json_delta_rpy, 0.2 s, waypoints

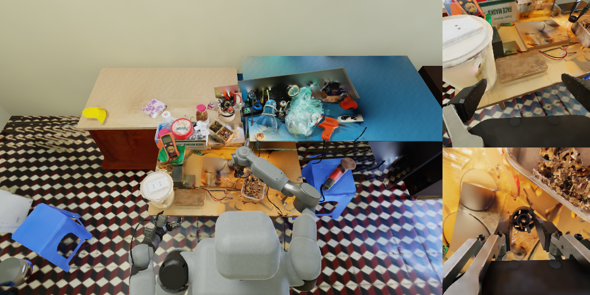R 569 -24 96, 12 9 -99, -93 -35 -14, 35. L 295 324 179, 77 -24 -58, -27 -96 4, 100. Camera -94 49 1421, 54 2 -84, 1 -100 -1

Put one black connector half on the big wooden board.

{"right": {"position": {"x": 19.6, "y": 45.2, "z": 0.0}, "rotation": {"roll": 1.5, "pitch": -2.1, "yaw": 3.0}, "grip": 0.00}}
